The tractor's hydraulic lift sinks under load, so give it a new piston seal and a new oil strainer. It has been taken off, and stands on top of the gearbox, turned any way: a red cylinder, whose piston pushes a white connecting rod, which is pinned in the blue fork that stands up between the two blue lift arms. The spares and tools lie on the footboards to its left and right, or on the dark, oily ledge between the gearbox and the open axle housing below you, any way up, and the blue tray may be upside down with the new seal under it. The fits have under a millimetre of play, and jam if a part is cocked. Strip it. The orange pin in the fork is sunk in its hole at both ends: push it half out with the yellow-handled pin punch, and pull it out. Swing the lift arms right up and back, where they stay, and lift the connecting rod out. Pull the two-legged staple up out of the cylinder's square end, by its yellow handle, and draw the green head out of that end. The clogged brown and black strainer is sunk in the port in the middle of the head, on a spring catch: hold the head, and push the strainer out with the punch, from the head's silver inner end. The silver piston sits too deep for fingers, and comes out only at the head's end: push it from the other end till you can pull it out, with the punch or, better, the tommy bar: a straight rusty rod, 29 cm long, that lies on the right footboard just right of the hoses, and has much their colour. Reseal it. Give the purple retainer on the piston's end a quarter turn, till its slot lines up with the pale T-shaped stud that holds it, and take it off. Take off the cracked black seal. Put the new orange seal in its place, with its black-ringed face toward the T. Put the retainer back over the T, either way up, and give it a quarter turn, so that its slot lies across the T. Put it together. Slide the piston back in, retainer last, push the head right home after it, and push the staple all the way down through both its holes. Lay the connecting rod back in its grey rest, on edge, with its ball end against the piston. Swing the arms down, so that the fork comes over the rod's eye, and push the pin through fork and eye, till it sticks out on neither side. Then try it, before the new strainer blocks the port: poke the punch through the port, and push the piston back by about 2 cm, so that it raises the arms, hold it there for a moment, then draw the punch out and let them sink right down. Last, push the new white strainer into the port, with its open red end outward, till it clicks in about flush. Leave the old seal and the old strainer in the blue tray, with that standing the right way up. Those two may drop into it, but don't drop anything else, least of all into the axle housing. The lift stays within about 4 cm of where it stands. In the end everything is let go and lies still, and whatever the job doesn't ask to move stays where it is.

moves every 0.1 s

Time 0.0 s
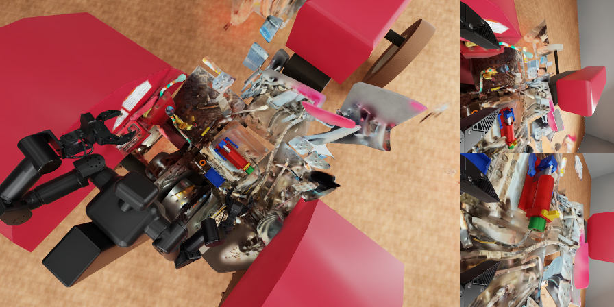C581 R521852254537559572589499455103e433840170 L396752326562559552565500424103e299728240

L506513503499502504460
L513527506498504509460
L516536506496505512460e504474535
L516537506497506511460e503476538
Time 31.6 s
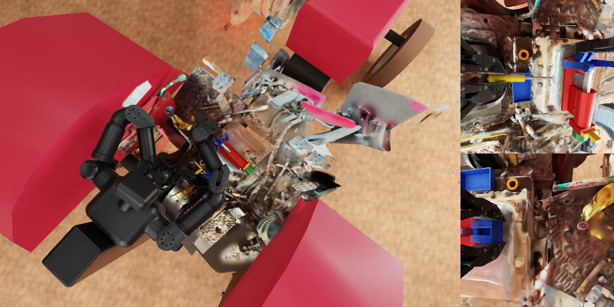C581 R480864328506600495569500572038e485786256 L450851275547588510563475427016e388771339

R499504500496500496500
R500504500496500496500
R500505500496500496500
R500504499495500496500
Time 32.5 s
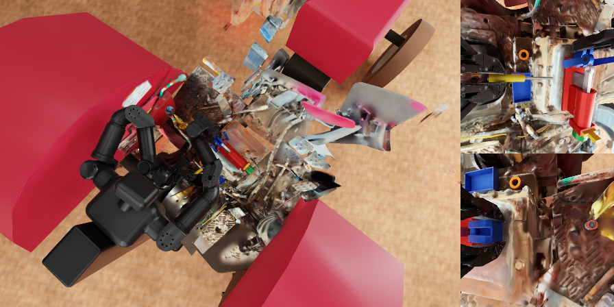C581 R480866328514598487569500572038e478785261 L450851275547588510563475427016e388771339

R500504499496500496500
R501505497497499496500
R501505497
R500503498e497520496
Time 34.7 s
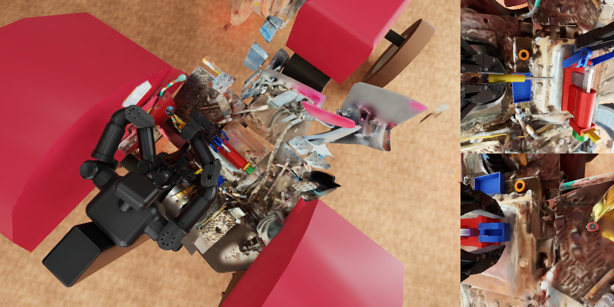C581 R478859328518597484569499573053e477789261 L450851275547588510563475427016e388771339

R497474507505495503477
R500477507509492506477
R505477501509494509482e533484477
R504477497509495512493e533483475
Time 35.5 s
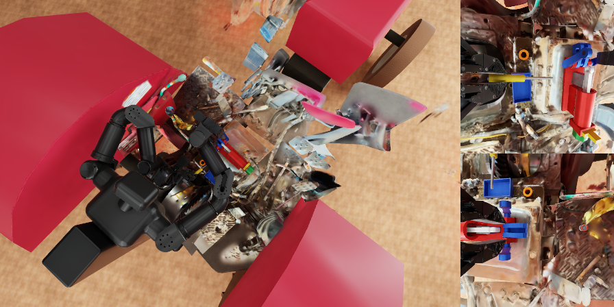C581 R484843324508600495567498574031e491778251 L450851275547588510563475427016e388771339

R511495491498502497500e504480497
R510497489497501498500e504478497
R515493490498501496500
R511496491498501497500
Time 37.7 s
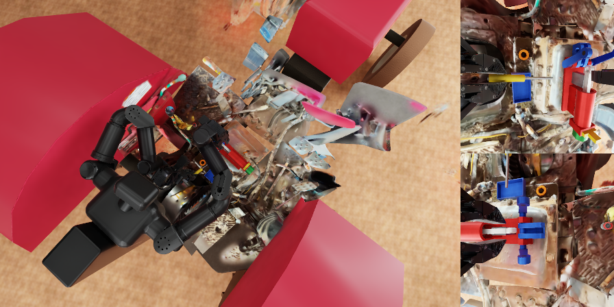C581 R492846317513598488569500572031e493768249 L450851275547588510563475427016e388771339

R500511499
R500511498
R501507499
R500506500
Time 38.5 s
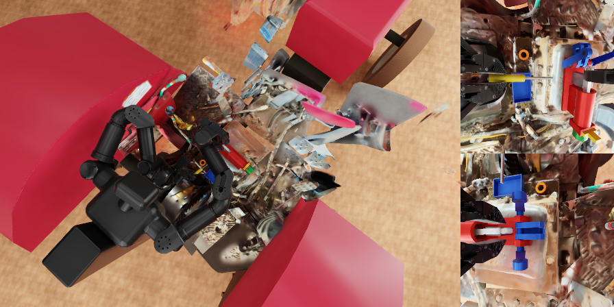C581 R492851316513598487569500572031e493772249 L450851275547588510563475427016e388771339

R500506500
R500504500
R500502500501500500470
R500500501501500500470
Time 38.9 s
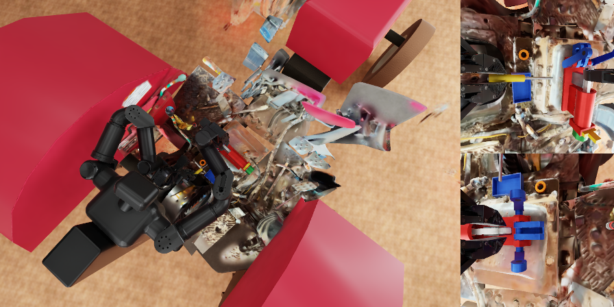C581 R492853316513598488569499572021e493773249 L450851275547588510563475427016e388771339

R500500500500500500479
R500501500500500500489
R500501500500500500489
R500501500500500500489
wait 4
R500498500
R500496500
R494496506
R488497512
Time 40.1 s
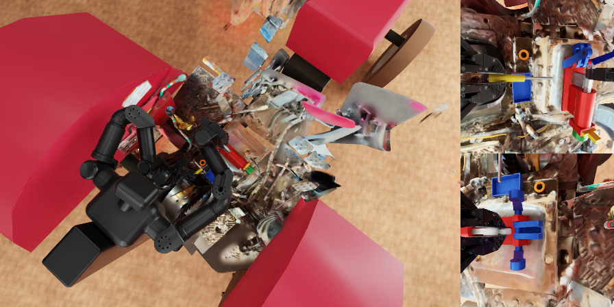C581 R492852317513598488570499572012e493772249 L450851275547588510563475427016e388771339

R484498515
R484499514
R489491508
R494482502
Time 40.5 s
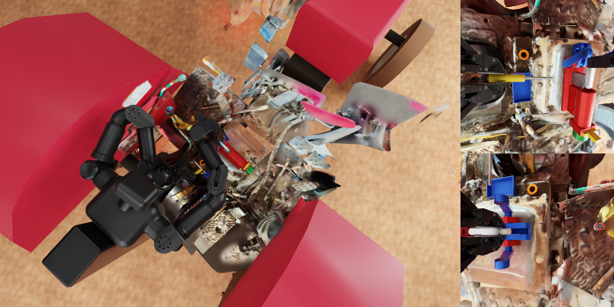C581 R486850321513598488569500572012e488772254 L450851275547588510563475427016e388771339

R500475501
R500475501
R515480500500499499490
R529484498500497498490
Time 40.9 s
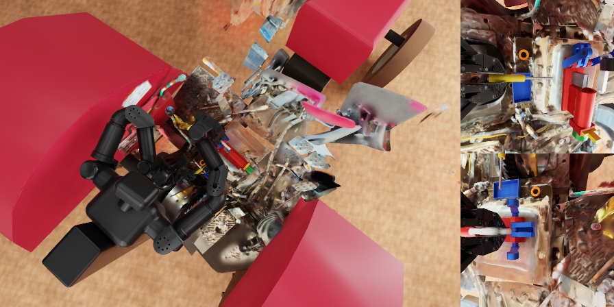C581 R489842322514598488568499574012e489766253 L450851275547588510563475427016e388771339

R534486497500498498490
R534496498500499500490e508492490
R535505499500500502490e507499492
R534508498500502502490
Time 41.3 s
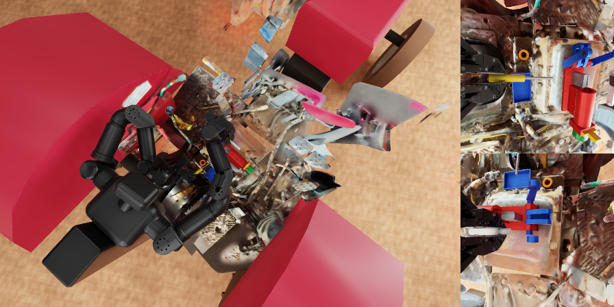C581 R502841322514598488566500575012e492765250 L450851275547588510563475427016e388771339

R529515500501501502490
R527523501
R525523501501500502490
R521523501502500502490
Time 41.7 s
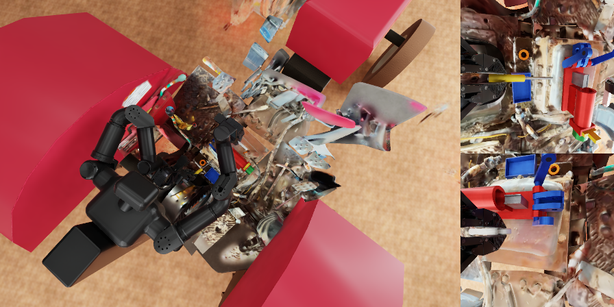C581 R513850322512599490565500576012e494770249 L450851275547588510563475427016e388771339

R518522500502500502490
R513520500501500503490
R511515500
R507511501501500501490
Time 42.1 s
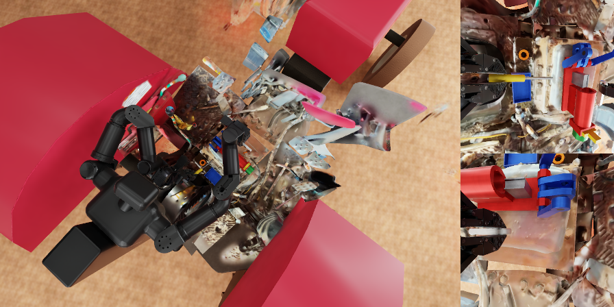C581 R519857322509599492565500576012e494775248 L450851275547588510563475427016e388771339

R502509501
R500509501
R500508501
R499506501
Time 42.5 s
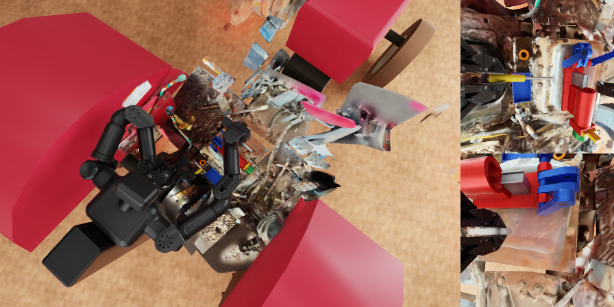C581 R519861322509599492565500576012e494777248 L450851275547588510563475427016e388771339

R498505501
R499504501
R499505502
R499504502
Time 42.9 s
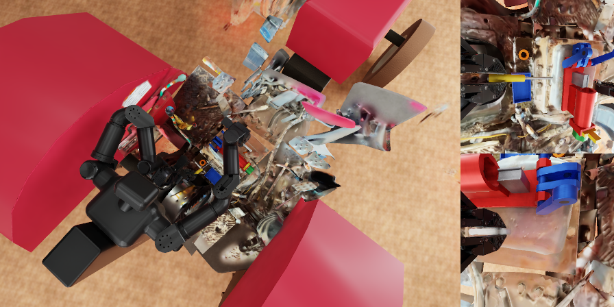C581 R519863322509599492565500576012e493778249 L450851275547588510563475427016e388771339

R499502501e500506499
Re501505498
R498501500
hold
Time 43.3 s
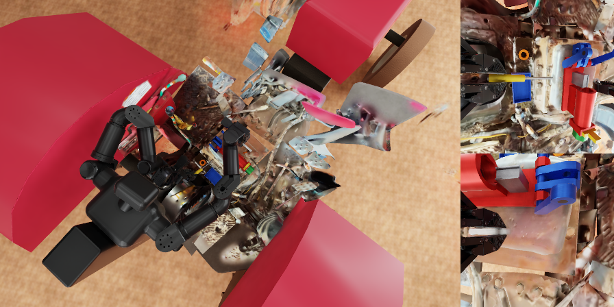C581 R519864323509599492565500576012e493780248 L450851275547588510563475427016e388771339

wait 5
R500501500
R500504500
R500506500
R499506501
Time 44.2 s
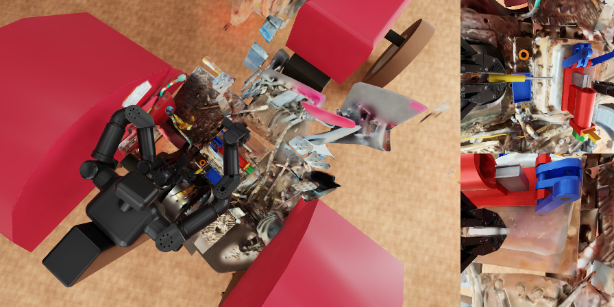C581 R519865322509599492566500576012e493781248 L450851275547588510563475427016e388771339

R498506502
R498506502
R498506501
R498506501
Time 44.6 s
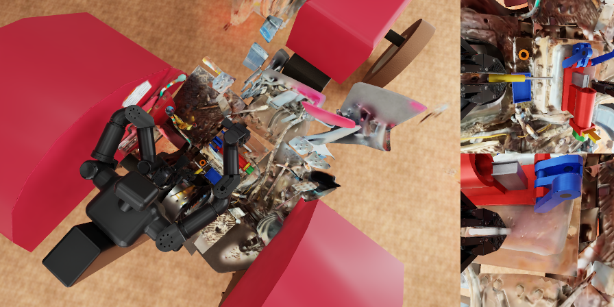C581 R519866322509599492566500575012e493781249 L450851275547588510563475427016e388771339

R500500500
hold
hold
hold
R500501500500500500519
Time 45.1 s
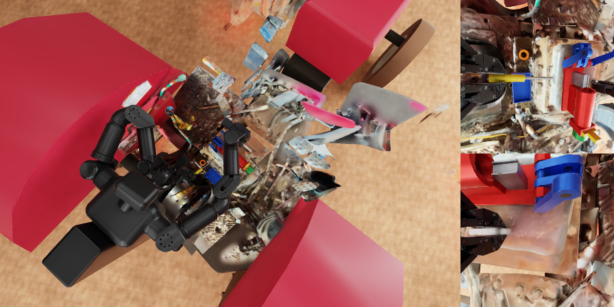C581 R519866323509599493565500576012e493781249 L450851275547588510563475427016e388771339

R500501500500500500519
R500500500500500500516
R500500500500500500507
hold
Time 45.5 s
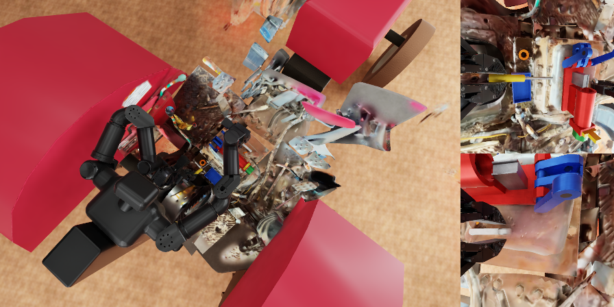C581 R519866322509599492565500576029e493781249 L450851275547588510563475427016e388771339

hold
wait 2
R499489501
R498478502
R498471504
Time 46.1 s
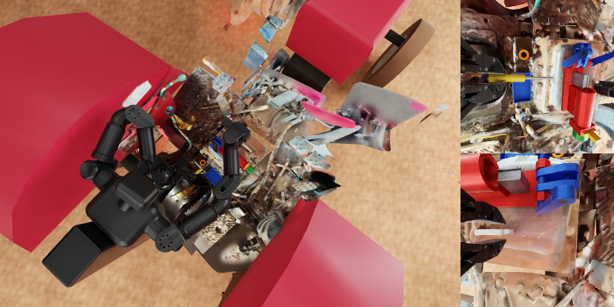C581 R519861323509599492565500576030e494779248 L450851275547588510563475427016e388771339

R497471503
R506470490502499507508
R514468478505498515508
R525467469507501517506
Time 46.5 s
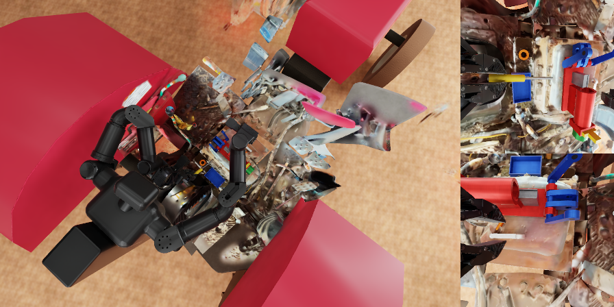C581 R522849317495600496563507577036e500774240 L450851275547588510563475427016e388771339

R522468467507501518500
R522471467508502517500
R525473467509503516500
R521477468510502514500
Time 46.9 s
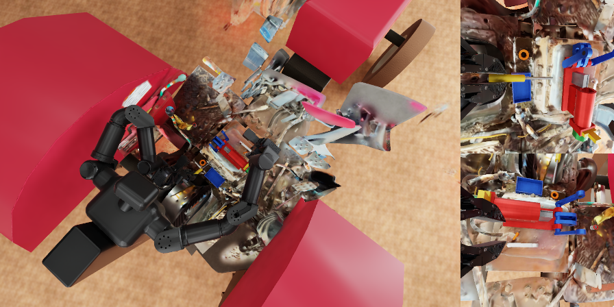C581 R530838303471595507562513578037e507772224 L450851275547588510563475427016e388771339

R519483470511502513500
R511490481508502509500
R509494482509502508500
R505492480513501510500
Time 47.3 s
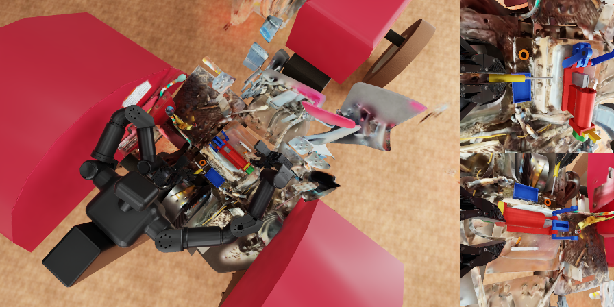C581 R534833295457588521561510579037e510774213 L450851275547588510563475427016e388771339

R508495475515503511500
R504498478515502511500
R501502480514502511500
R502504481514503511500
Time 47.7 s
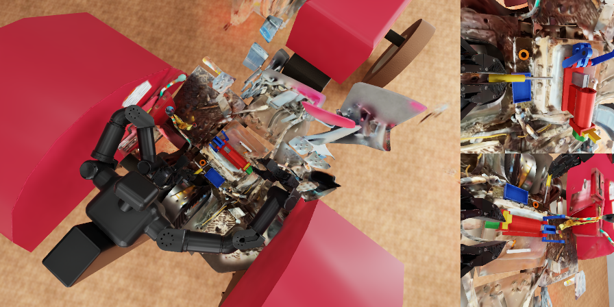C581 R535831287445573541562503579037e511780200 L450851275547588510563475427016e388771339

R501505482514504512500
R500507484513504513500
R499508486511504512500
R497508488509504510500
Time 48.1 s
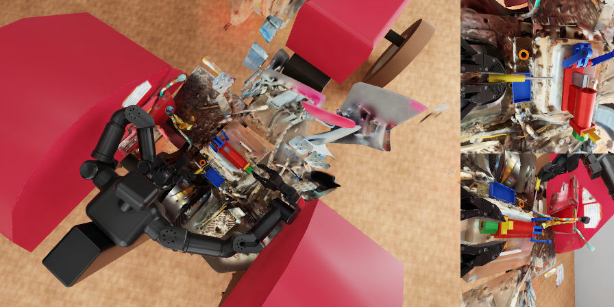C581 R534832282436553556565499576037e509786195 L450851275547588510563475427016e388771339

R497507489507503508500
R498506492505502507500
R498505494504502506500
R497504496505502505500
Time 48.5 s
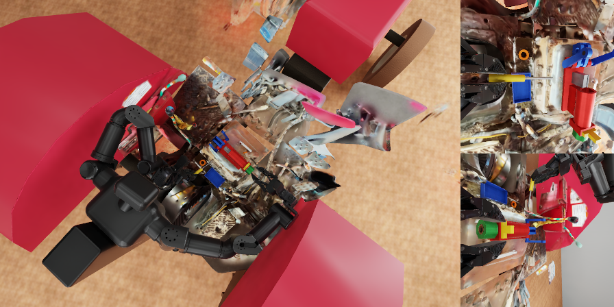C581 R533833279434542562568499574037e508790192 L450851275547588510563475427016e388771339

R497504495505502505500
R498505494504502505500
R498504495502501504500
R499503498
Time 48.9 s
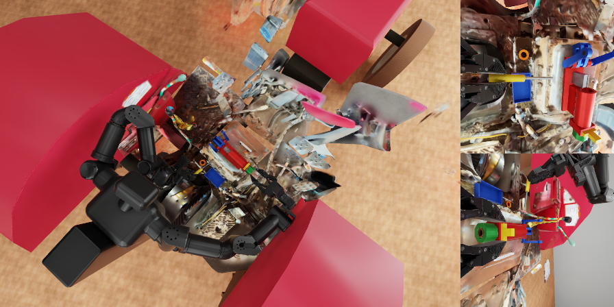C581 R532834277433535565569500572037e507793191 L450851275547588510563475427016e388771339

hold
hold
hold
R494503506
R489506512
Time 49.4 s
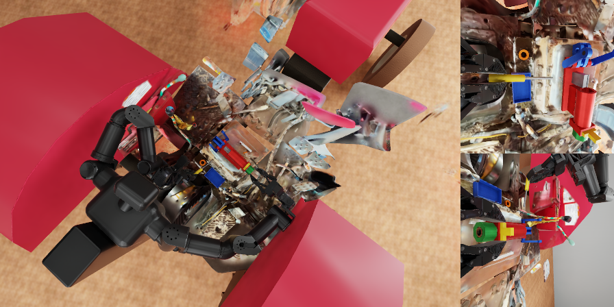C581 R531835279433535565570499572037e507793191 L450851275547588510563475427016e388771339

R486508513
R488509510
R490508507
R494505504
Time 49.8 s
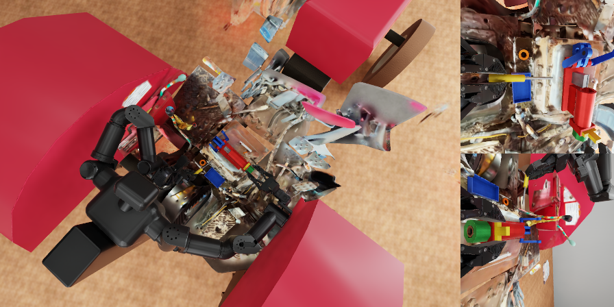C581 R527837283433535565570499572037e507794191 L450851275547588510563475427016e388771339

R494504504
R495505505
R494505504
R494505504
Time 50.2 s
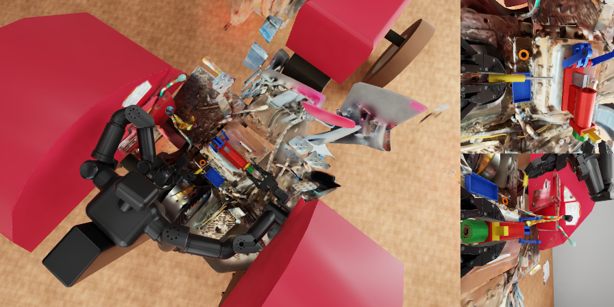C581 R526838285433535565569499572037e507794191 L450851275547588510563475427016e388771339

R495504503
R495504503499500501500
R495504503
R497504502499500501472
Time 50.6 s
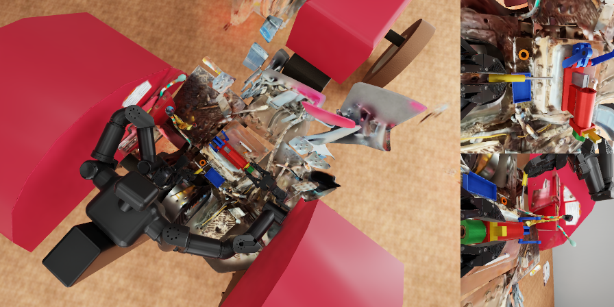C581 R524839286433534565570500572034e507794191 L450851275547588510563475427016e388771339

R498503501500500500472
R499502500500500500479
R499502500499500500490
R499502500499500500490
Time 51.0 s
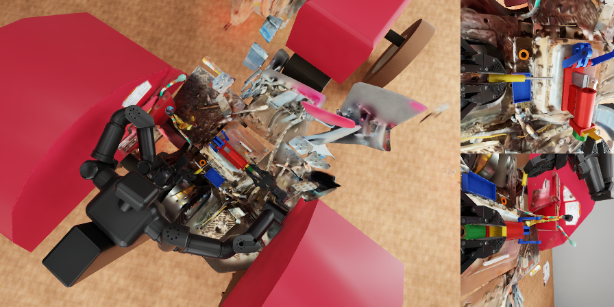C581 R524839286432534565570500572020e507795191 L450851275547588510563475427016e388771339

R499502500500500500490
hold
hold
hold
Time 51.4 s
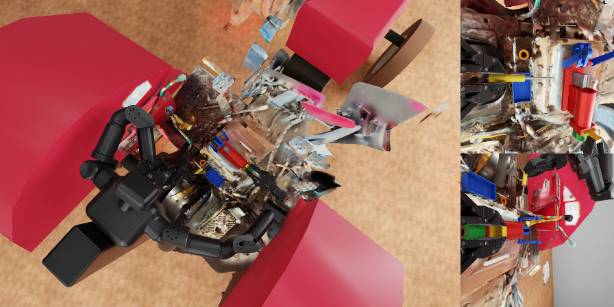C581 R524839286432534565570500572020e507794191 L450851275547588510563475427016e388771339

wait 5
R500493500
R500484500
R500477500
R500474500
